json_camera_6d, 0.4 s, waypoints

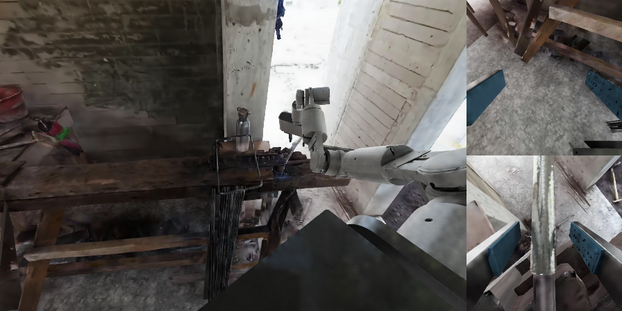R 303 -65 1052, 23 43 87, 86 33 -39, 56. L -648 537 580, -46 16 87, 80 -35 49, 94. Base. Head -36 40. Camera 662, 0 -77 -64
{"right": {"position": [0.303, -0.065, 1.052], "rotation": [0.456, -0.840, 0.295, 0.860, 0.331, -0.388], "gripper": 0.056}, "left": {"position": [-0.648, 0.537, 0.580], "rotation": [-0.382, -0.923, -0.035, 0.801, -0.350, 0.486], "gripper": 0.094}, "base": [0.000, 0.000, 0.000], "head": [-0.628, 0.697]}

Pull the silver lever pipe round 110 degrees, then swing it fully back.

{"right": {"position": [0.303, -0.064, 1.055], "rotation": [0.457, -0.839, 0.297, 0.860, 0.332, -0.386], "gripper": 0.000}, "left": {"position": [-0.648, 0.538, 0.580], "rotation": [-0.384, -0.923, -0.035, 0.801, -0.351, 0.485], "gripper": 0.094}, "base": [0.000, 0.000, 0.000], "head": [-0.627, 0.697]}
